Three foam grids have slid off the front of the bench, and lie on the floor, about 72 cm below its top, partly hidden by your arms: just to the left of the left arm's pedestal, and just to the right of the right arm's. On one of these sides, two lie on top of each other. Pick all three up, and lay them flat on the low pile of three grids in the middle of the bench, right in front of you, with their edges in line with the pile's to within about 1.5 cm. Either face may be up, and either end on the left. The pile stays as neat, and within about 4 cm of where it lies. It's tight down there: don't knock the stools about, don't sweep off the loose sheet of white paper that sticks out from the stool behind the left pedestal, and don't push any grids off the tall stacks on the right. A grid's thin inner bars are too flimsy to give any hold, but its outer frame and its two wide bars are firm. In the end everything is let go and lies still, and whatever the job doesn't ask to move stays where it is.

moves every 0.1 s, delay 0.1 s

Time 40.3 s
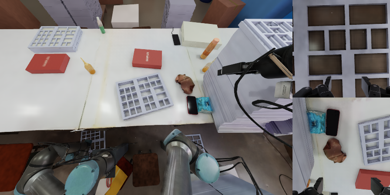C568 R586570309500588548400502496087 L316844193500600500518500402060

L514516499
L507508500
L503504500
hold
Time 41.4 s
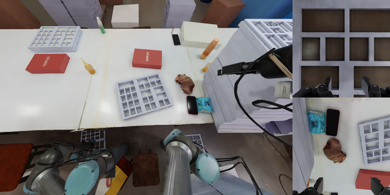C568 R586570309500588548400502496087 L321850193500600500520500402060

L500507499
L500507499
L500507499
L501508499
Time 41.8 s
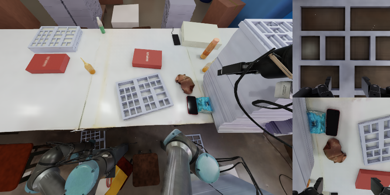C568 R586570309500588548400502496087 L320851193500600500520500402060

L501507499500500501500
L501507499
L501506499
L500506499
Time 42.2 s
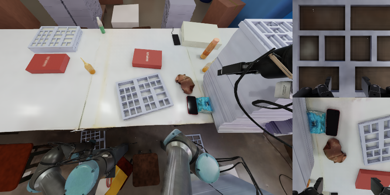C568 R586570309500588548400502496087 L320853193500600500520500402060

L500505499
L500505499
L500505499
L501505499
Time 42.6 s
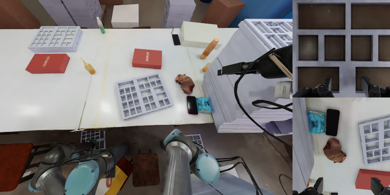C568 R586570309500588548400502496087 L320854193499600501520501402060

L501504499
L501504499
L501504498
L501504499
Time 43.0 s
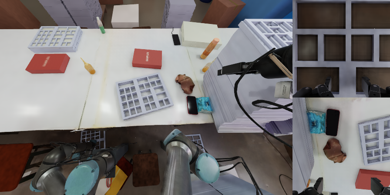C568 R586570309500588548400502496087 L320855193499600501520501402060

L501505499
L501505499
L501505499
L501504499
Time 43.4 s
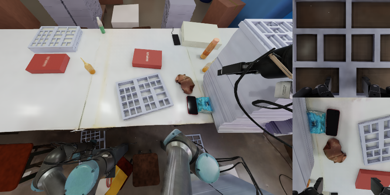C568 R586570309500588548400502496087 L320856193499600501520501402060

L501502499499500499460
L501501499499500499460
L501501499499500499460
hold
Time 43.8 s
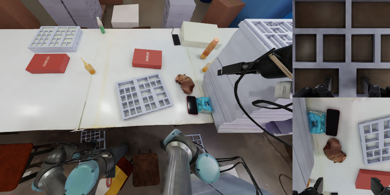C568 R586570309500588548400502496087 L320857193499600500520500402055

L500500499500500500460
L499500499500500500464
L500500499500500500473
L500500499500500500473
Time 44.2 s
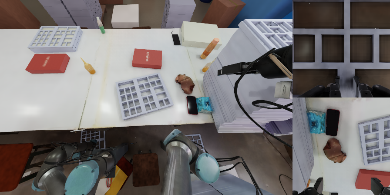C568 R586570309500588548400502496087 L320857193500600500520500402027

L500500499500500500473
L500500500
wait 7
L500499500
L500499499
L499498496
L499497492
L498497486
L497497482
L497498484
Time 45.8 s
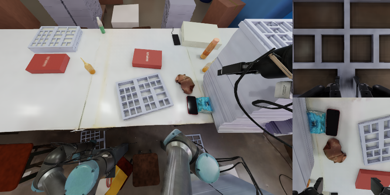C568 R586570309500588548400502496087 L321857191500600500520500402027

L497498482
L496499480
L496499482
L496499480
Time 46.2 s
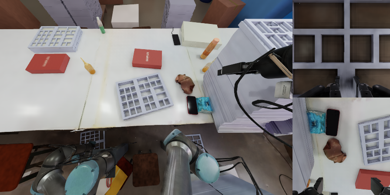C568 R586570309500588548400502496087 L320856187500600500520500402027

L496499479
L496499482
L495493478500501501490
L495487475500502501490
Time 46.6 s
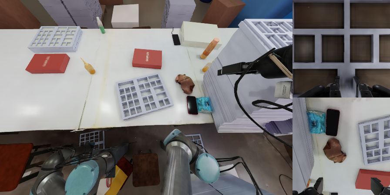C568 R586570309500588548400502496087 L320856182500600500520500402027

L493472468500506501490
L491459463500508500490
L489443458501512500490
L487431454501514500490
